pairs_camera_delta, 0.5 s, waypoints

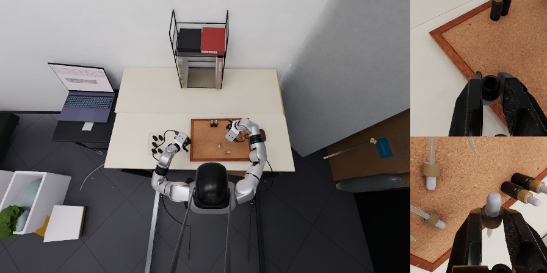R 141 -48 1014, -37 10 92, -78 -58 -25, 19. L -98 16 1002, 53 -40 75, 79 57 -25, 15. Camera 1045, -1 -36 -93

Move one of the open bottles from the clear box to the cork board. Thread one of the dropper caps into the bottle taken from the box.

R: position x=-8 y=-3 z=-28 rotation rx=-6.9 ry=-10.2 rz=+10.4 grip=-19 | L: position x=+57 y=+21 z=+23 rotation rx=-1.0 ry=+1.6 rz=+8.3 grip=-15
